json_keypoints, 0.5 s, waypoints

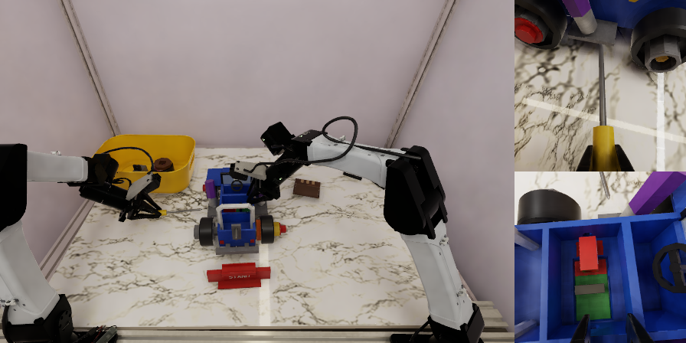R 354 14 111, -1 63 -78, 100 0 -2, 26. L 334 293 65, 12 -75 -65, -97 -24 9, 17. Camera -161 -1 647, 76 0 -65, 0 -100 1
{"right": {"points": [355.3, -61.4, 204.2, 330.8, 13.9, 111.1, 377.0, 13.7, 110.3]}, "left": {"points": [319.0, 383.2, 142.6, 315.9, 288.9, 66.3, 351.3, 297.6, 62.9]}}

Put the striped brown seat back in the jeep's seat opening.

{"right": {"points": [372.0, -143.5, 225.9, 351.2, -63.4, 136.0, 397.2, -64.8, 135.9]}, "left": {"points": [330.5, 363.1, 150.9, 320.7, 264.1, 83.0, 340.5, 265.7, 80.8]}}
